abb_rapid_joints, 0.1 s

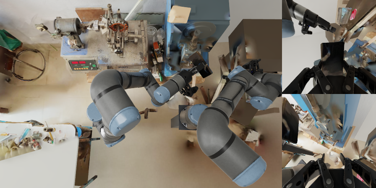R joints -133 -73 -137 -64 128 -73, 242 -460 379, 38 49 -79, 53 -81 -25, 58. L joints -145 -107 -132 42 97 101, 264 -279 469, 64 -71 -30, -2 37 -93, 77. Camera -113 -9 1434, 21 5 -98, 4 -100 -4
T_ROB_R: MoveAbsJ [-132.9,-72.9,-136.9,-64.4,127.8,-72.7], vmax, fine, tool0;
T_ROB_R: g_MoveTo 58.0;
T_ROB_L: MoveAbsJ [-145.2,-107.3,-132.0,42.0,96.7,101.0], vmax, fine, tool0;
T_ROB_L: g_MoveTo 76.8;

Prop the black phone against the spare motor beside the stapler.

T_ROB_R: MoveAbsJ [-132.5,-59.7,-135.6,-82.6,136.4,-78.0], vmax, fine, tool0;
T_ROB_L: g_MoveTo 37.2;
